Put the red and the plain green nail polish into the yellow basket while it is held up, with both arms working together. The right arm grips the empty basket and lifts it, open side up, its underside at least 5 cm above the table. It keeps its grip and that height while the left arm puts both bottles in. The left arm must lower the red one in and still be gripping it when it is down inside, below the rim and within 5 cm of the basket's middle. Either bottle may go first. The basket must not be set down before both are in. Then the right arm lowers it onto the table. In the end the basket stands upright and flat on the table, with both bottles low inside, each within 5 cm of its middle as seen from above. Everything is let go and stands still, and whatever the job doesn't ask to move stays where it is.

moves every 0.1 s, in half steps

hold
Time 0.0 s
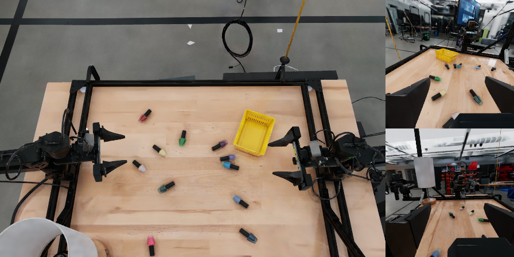C566 R552705313401491494494502600080 L445718328597517515517487402080

R499502504505502497500
R496506507510504493500
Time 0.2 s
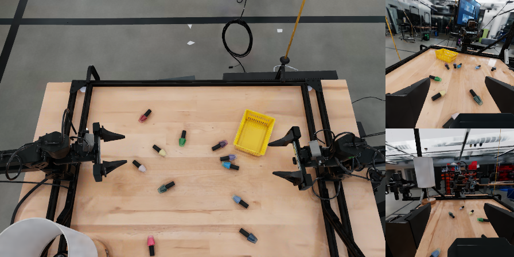C566 R552705314400492495495501600080 L445718328597517515517487402080

R495510511515504490500
R494514513521506485500
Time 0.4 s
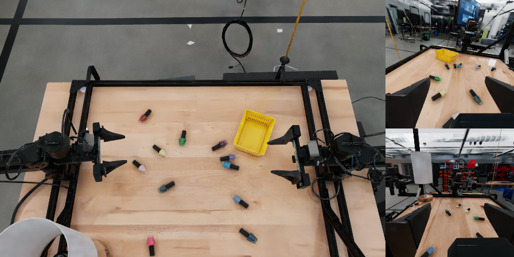C566 R551706315400497496497495600080 L445718328597517515517487402080

R493516517524506482500
R492518521527506479500
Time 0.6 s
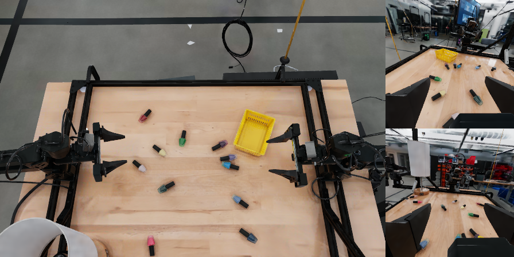C566 R550708317400504499499486599080 L445718328597517515517487402080

R493522525530508475500
R495524526533506472500
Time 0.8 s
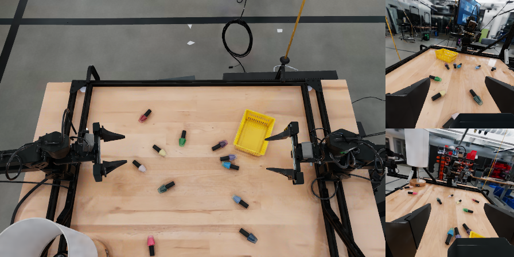C566 R550710320401513502499476597080 L445718328597517515517487402080

R495526532534504468500
R496528534535502464500
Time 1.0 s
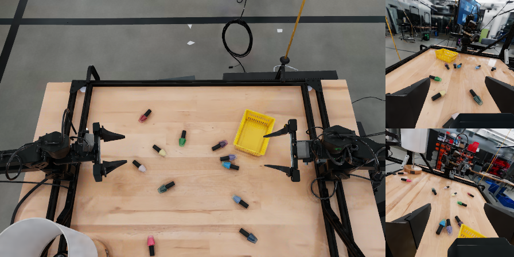C566 R550713323403524506497464593080 L445718328597517515517487402080

R499530533534500462500
R500532535534498462500
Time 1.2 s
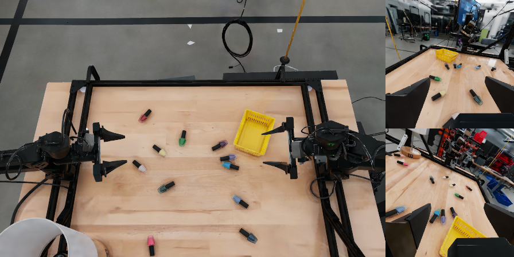C566 R550716327407536510492454589080 L445718328597517515517487402080

R504532538532494459500
R507534540529492456500
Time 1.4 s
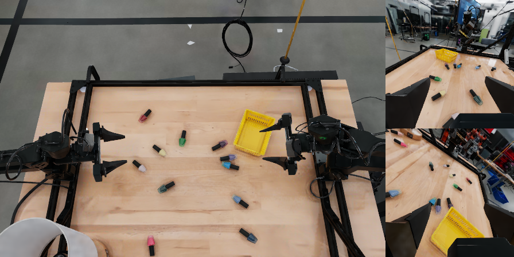C566 R550719331413547513483446583080 L445718328597517515517487402080

R510534538525488455500
R512534539521486456500
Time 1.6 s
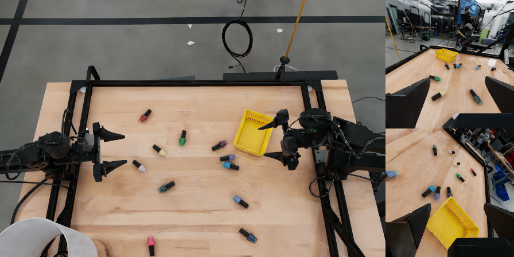C566 R552722335421560514471443577080 L445718328597517515517487402080

R514530537516484459500
R518532538514480458500
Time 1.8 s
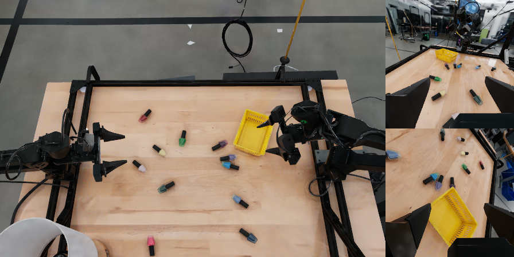C566 R553726339430571513458445572080 L445718328597517515517487402080

R521530537509478461500
R522528533504476464500
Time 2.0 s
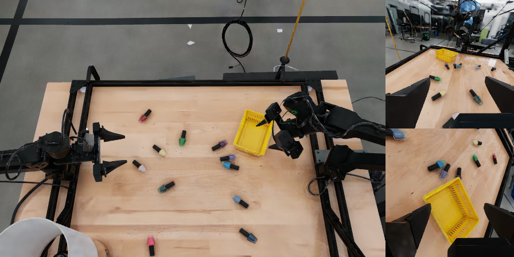C566 R556729343440579510445450567080 L445718328597517515517487402080

R522526533499474466500
R524524532494474469500
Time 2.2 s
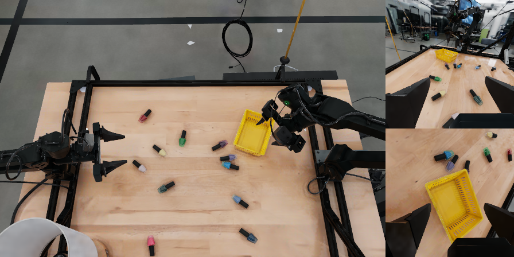C566 R558731346449586504434458562080 L445718328597517515517487402080

R525520530491474474500
R523518528488476478500
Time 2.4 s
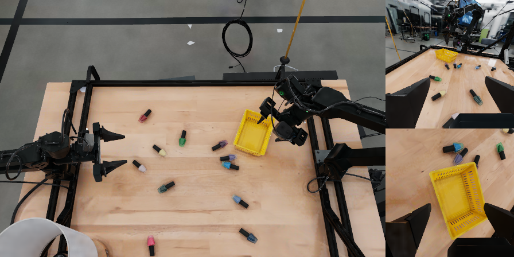C566 R561733349457590497425467557080 L445718328597517515517487402080

R521516527486474483500
R522514525484476489500
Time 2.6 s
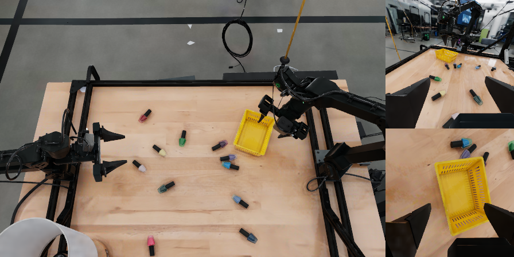C566 R563735352463592488419474552080 L445718328597517515517487402080

R522512525483478493500
R521510523483480495500
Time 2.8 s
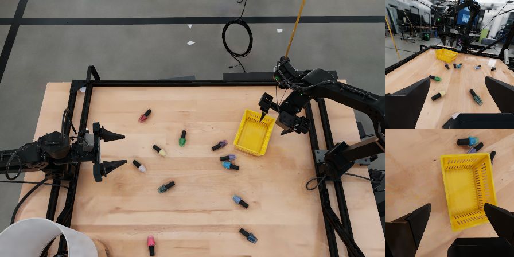C566 R565736354466592480415479548080 L445718328597517515517487402080

R519508522482480499500
R517508520483482501500
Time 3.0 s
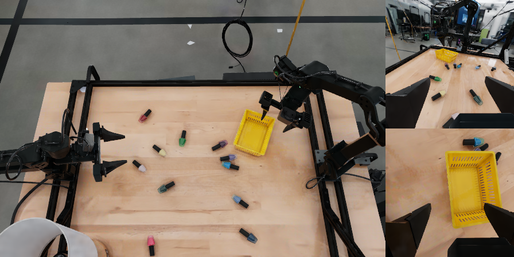C566 R567737356468591472412482543080 L445718328597517515517487402080

R517506520484486504500
R515506519484488506500
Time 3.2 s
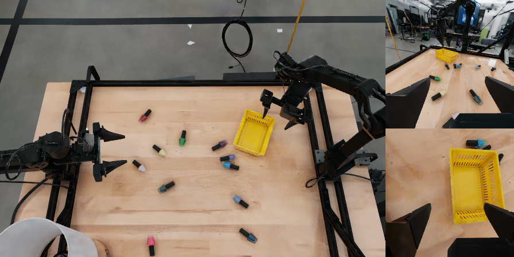C566 R569738359468588466410483540080 L445718328597517515517487402080

R512504518486490506500
R511502513488490507500
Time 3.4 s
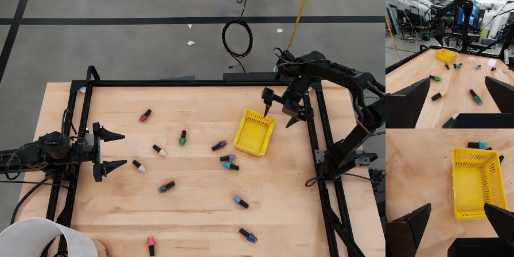C566 R570738360468586460409483538080 L445718328597517515517487402080

R509502511490492505500
R508502509492494506500
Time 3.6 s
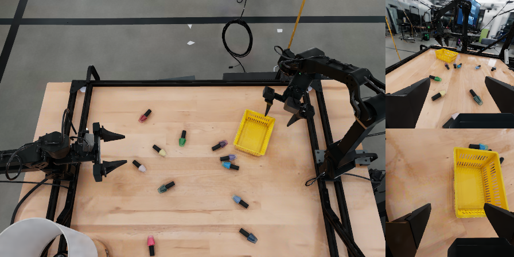C566 R571738361467584457408483536080 L445718328597517515517487402080

R504502507494498505500
R501502504
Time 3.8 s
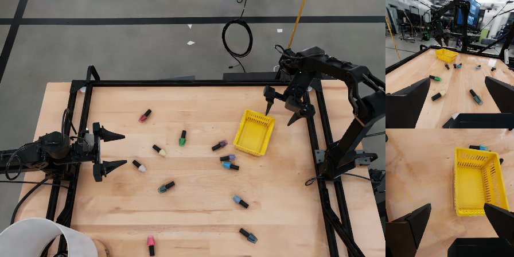C566 R571739362466583455408482536080 L445718328597517515517487402080

hold
hold
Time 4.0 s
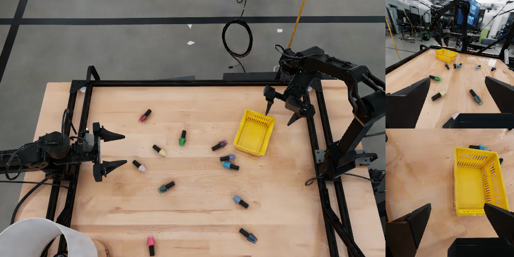C566 R571739362466583455408482536080 L445718328597517515517487402080

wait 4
L499498502497498503500
L499494502494498507500
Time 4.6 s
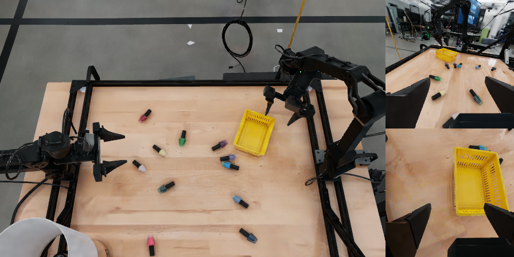C566 R571739362466582455408482536080 L445717329597518516518486403080

L501488504489496509500
L501488504486494513500
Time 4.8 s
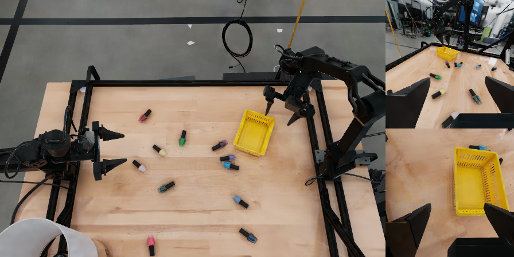C566 R571739362466582455408482536080 L445716329596522516520483404080

L503486505485492516500
L507484506482492520500
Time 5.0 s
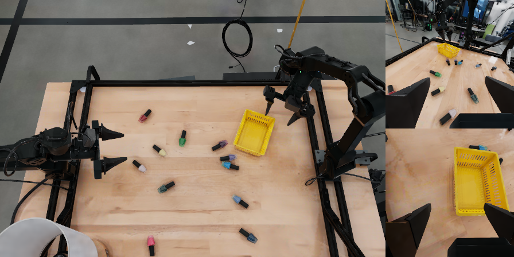C566 R571739362466582455408482536080 L445715329594529517524479405080

L512482510479490521500
L516482511477488522500
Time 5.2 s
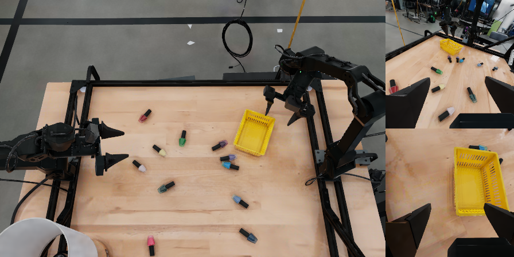C566 R571739362466582455408482536080 L446713330591537518529474408080

L522482510476486524500
L528484512476482526500
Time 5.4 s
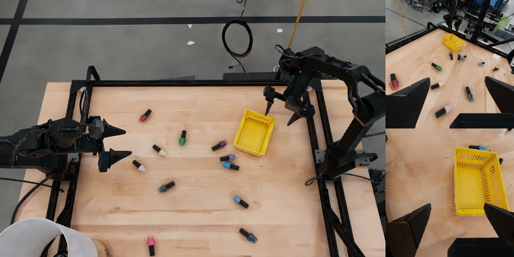C566 R571739362466582455408482536080 L448711331587546519536469412080

L533488514475480528500
L539492515475478528500
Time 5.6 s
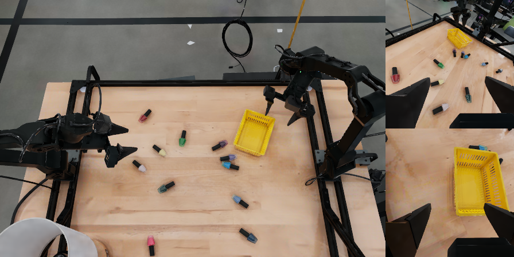C566 R571739362466582455408482536080 L452710333580556521545466418080

L544498519475478530500
L551504519477476531500
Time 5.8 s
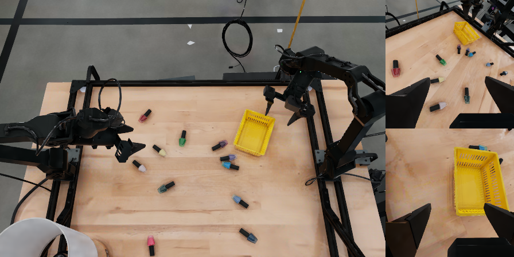C566 R571739362466582455408482536080 L456711335571567521556465425080

L554512522477474531500
L557518520477474529500
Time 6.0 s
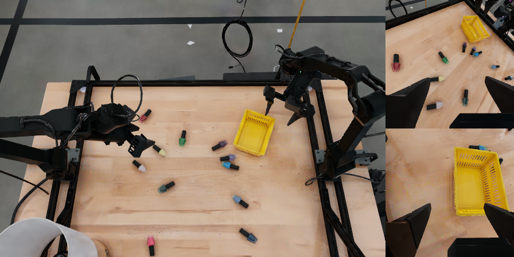C566 R571739362466582455408482536080 L462712337561576522566465433080

L558528523479472529500
L558536523481472530500
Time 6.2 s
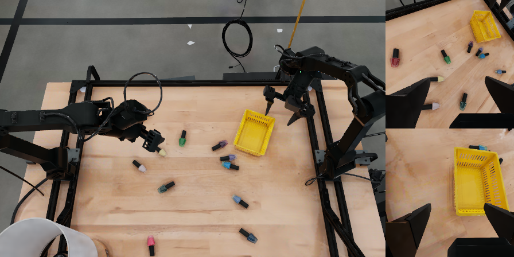C566 R571739362466582455408482536080 L468715339551583521575468442080

L555542524483470529500
L554548524484470527500
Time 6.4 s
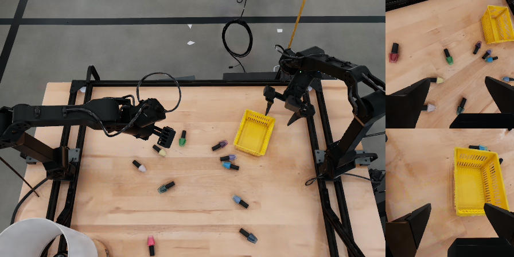C566 R571739362466582455408482536080 L473720341541589521584473452080

L549554525487472525500
L543558523488472526500
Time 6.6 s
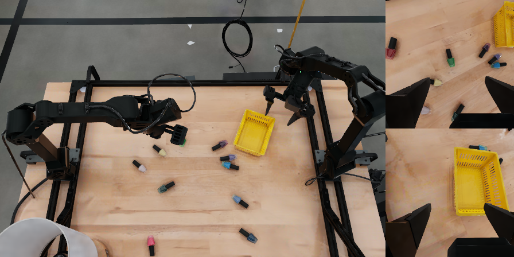C566 R571739362466582455408482536080 L478725344531593521590479462080

L538560521489474524500
L532558518491476523500
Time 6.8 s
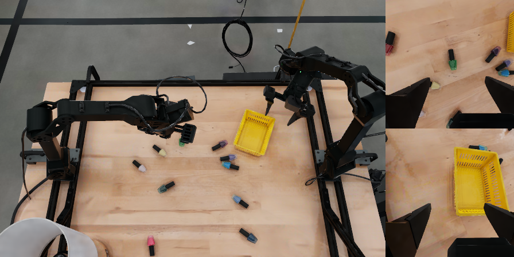C566 R571739362466582455408482536080 L481731345521596520595485471080

L526556518492480521500
L522552517495482517500
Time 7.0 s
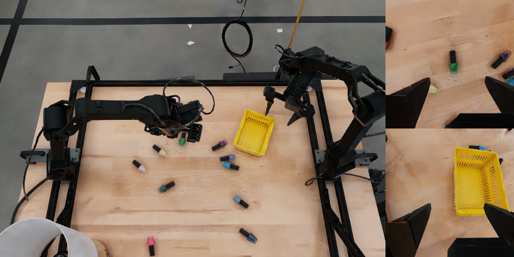C566 R571739362466582455408482536080 L484736347513597519597491478080

L517546513496484513500
L512536508497488512500
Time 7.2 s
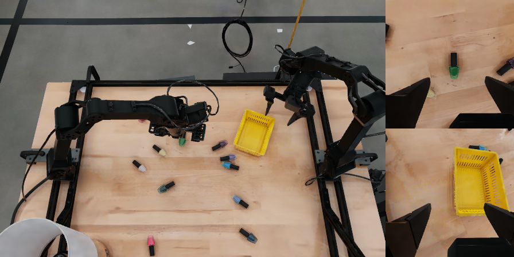C566 R571739362466582455408482536080 L485741348508598518598495483080

L509528507497490510500
L503518503498494506500
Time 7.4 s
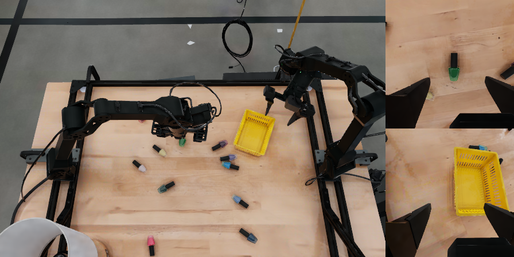C566 R571739362466582455408482536080 L486743349505598517599498486080

L501508502
hold
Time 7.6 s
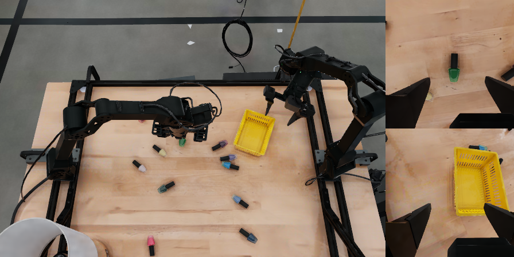C566 R571739362466582455408482536080 L486744349504598517599498486080

hold
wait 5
R497506495500498500460 L501510498500502500466
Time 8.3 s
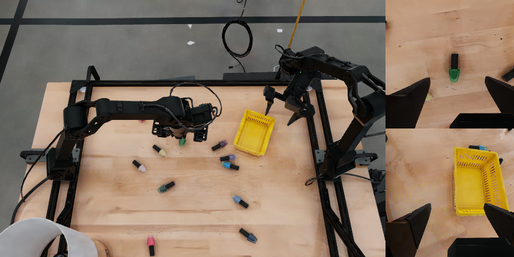C566 R571739362466582455408482536080 L486744349504598517599498486080

R493514488500498500460 L499520498500504500466
R488518482500500500462 L498526499499504502477
